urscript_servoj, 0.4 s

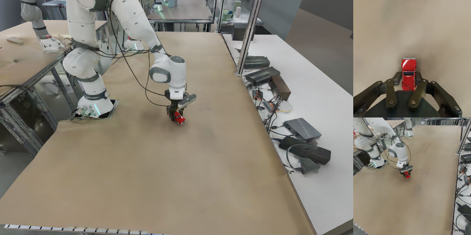R joints -5 17 -3 -139 1 157 36, 487 -68 17, 0 0 -100, -70 -72 0, 42. Camera 518 -853 716, -3 74 -67, 100 4 0
servoj([-0.0811, 0.2963, -0.0541, -2.4270, 0.0261, 2.7332, 0.6331])
rq_move(87)

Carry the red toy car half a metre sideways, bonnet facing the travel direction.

servoj([-0.0811, 0.2872, -0.0549, -2.4341, 0.0253, 2.7310, 0.6331])
rq_move(253)
